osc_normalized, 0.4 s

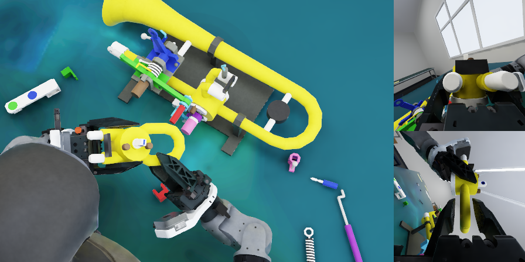R 205 -20 190, 20 81 55, 5 -56 82, 30. L 200 12 235, 41 -88 23, -85 -46 -27, 52. Camera 6 -175 949, 33 14 -93, 40 -92 0

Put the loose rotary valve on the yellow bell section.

[0.003, 0.003, 0.004, -0.001, -0.010, 0.003, 1.00, 0.000, 0.000, 0.000, 0.002, -0.001, 0.003, 0.21]
